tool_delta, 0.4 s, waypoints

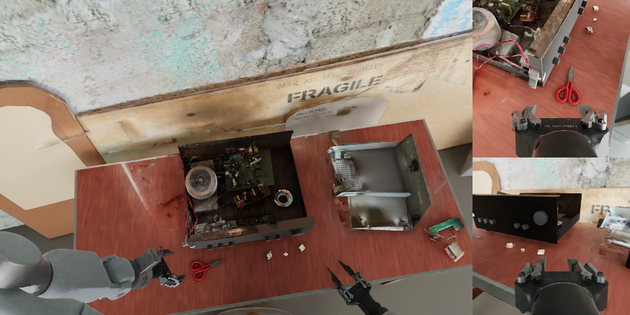R 291 1282 191, -54 26 80, 83 0 56, 41. L -202 1250 195, 40 88 24, 53 -1 -85, 80. Camera 1331, -2 91 41, 100 2 0

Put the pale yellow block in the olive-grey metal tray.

R518477550510462495499 L523434394509521488501
